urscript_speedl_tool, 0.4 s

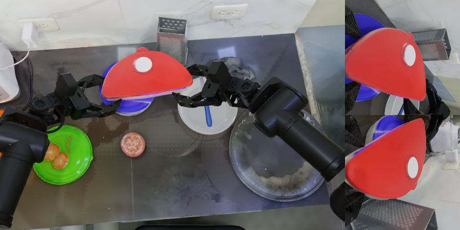R 13 940 406, -79 48 37, 42 0 91, 77. L -176 937 379, 71 51 48, 56 0 -83, 74. Camera 1022, 0 95 30, 100 0 0

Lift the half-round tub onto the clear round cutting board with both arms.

speedl(in_tool([-0.077, -0.049, -0.187, -0.04, -0.01, 0.01]), a=5) # right
rq_move(66) # right
speedl(in_tool([0.051, 0.190, 0.050, -0.04, 0.00, 0.02]), a=5) # left
rq_move(72) # left
